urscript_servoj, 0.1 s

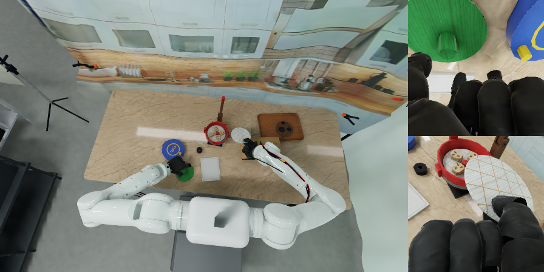R joints -51 -29 31 -118 140 2 -65, 452 -154 201, 88 42 -22, 28 -8 96, 0, tips -17 -126 182, -5 -138 188, -24 -119 108, -11 -113 98, 0 -120 88. L joints 99 -16 -49 -113 60 -6 8, 283 189 62, -12 -22 -97, 88 -48 0, 37, tips -48 129 201, -37 169 196, -32 128 106, -16 126 95, -5 130 83. Camera -38 54 1332, 40 2 -92, 9 -100 1
servoj([-0.8869, -0.5121, 0.5402, -2.0586, 2.4423, 0.0396, -1.1357]) # right
rq_move(255) # right
set_thumb([-0.017, -0.126, 0.182]) # right
set_index([-0.005, -0.138, 0.188]) # right
set_middle([-0.024, -0.119, 0.108]) # right
set_ring([-0.011, -0.113, 0.098]) # right
set_little([0.000, -0.120, 0.088]) # right
servoj([1.7289, -0.2860, -0.8597, -1.9769, 1.0412, -0.1062, 0.1387]) # left
rq_move(152) # left
set_thumb([-0.048, 0.129, 0.201]) # left
set_index([-0.037, 0.169, 0.196]) # left
set_middle([-0.032, 0.128, 0.106]) # left
set_ring([-0.016, 0.126, 0.095]) # left
set_little([-0.005, 0.130, 0.083]) # left

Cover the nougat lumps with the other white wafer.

servoj([-0.8315, -0.6076, 0.5238, -2.0110, 2.4364, 0.0644, -1.2203]) # right
set_thumb([-0.018, -0.126, 0.182]) # right
set_index([-0.005, -0.139, 0.189]) # right
rq_move(144) # left
